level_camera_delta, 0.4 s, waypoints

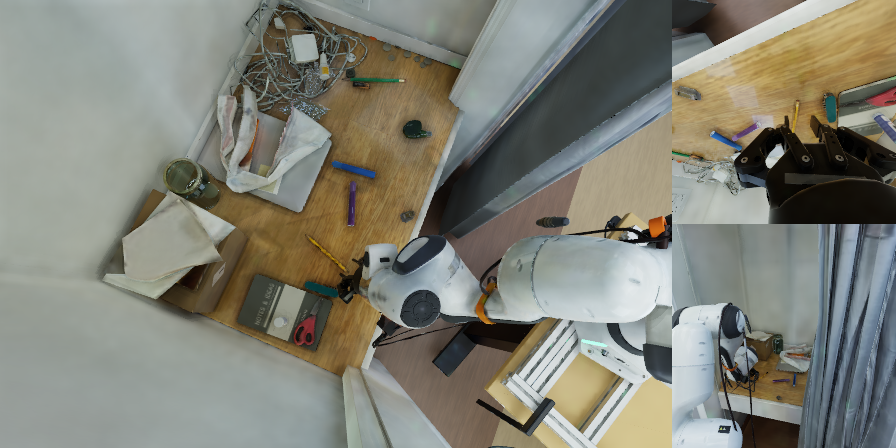R 33 1039 94, -32 90 29, -66 0 -75, 42. Camera 1102, 0 98 20, 100 0 0

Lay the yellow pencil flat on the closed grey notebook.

R479549514500500500498
